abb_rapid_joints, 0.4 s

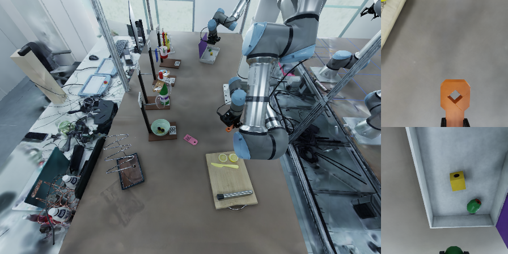R joints 29 -116 133 -107 104 -14, 195 -657 146, -23 -60 -77, 94 -34 -1, 24. L joints -5 -93 -132 83 101 53, 117 418 98, -13 -12 -98, 64 -77 1, 22. Camera 403 1107 996, 1 -59 -80, -100 -4 2
T_ROB_R: MoveAbsJ [28.9,-115.9,132.6,-107.4,104.4,-13.6], vmax, fine, tool0;
T_ROB_R: g_MoveTo 24.2;
T_ROB_L: MoveAbsJ [-5.5,-92.9,-131.9,82.6,100.7,53.4], vmax, fine, tool0;
T_ROB_L: g_MoveTo 21.6;

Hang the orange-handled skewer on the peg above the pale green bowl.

T_ROB_R: g_MoveTo 0.5;
T_ROB_L: MoveAbsJ [-7.4,-94.8,-144.0,97.1,102.2,54.6], vmax, fine, tool0;
T_ROB_L: g_MoveTo 0.1;
